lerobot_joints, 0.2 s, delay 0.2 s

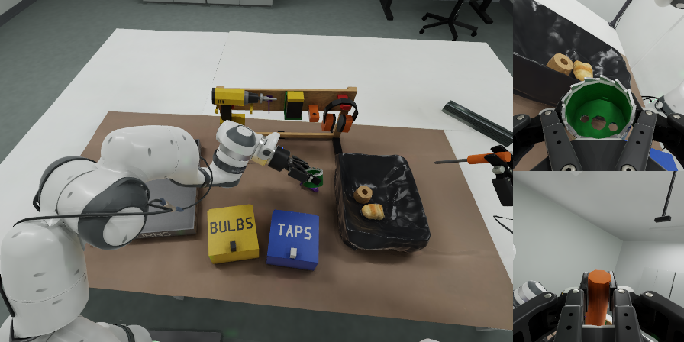R joints -24 -27 -23 -152 94 73 -141, 399 -441 448, 48 79 39, 75 -60 29, 21. L joints -19 31 -18 -98 -78 117 89, 509 -134 163, -26 -92 -29, -83 7 55, 66. Camera 17 7 866, 58 7 -81, 10 -100 -1
{"right_j1.pos": -23.9, "right_j2.pos": -27.2, "right_j3.pos": -23.0, "right_j4.pos": -152.1, "right_j5.pos": 93.6, "right_j6.pos": 73.4, "right_j7.pos": -141.1, "right_grip.pos": 24, "left_j1.pos": -19.3, "left_j2.pos": 30.5, "left_j3.pos": -17.7, "left_j4.pos": -98.3, "left_j5.pos": -77.9, "left_j6.pos": 117.3, "left_j7.pos": 89.0, "left_grip.pos": 75}

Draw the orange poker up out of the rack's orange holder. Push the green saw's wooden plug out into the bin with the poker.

{"right_j1.pos": -23.9, "right_j2.pos": -27.2, "right_j3.pos": -23.0, "right_j4.pos": -152.1, "right_j5.pos": 93.6, "right_j6.pos": 73.4, "right_j7.pos": -141.1, "right_grip.pos": 0, "left_j1.pos": -15.8, "left_j2.pos": 30.1, "left_j3.pos": -14.6, "left_j4.pos": -103.9, "left_j5.pos": -65.7, "left_j6.pos": 113.8, "left_j7.pos": 127.1, "left_grip.pos": 29}
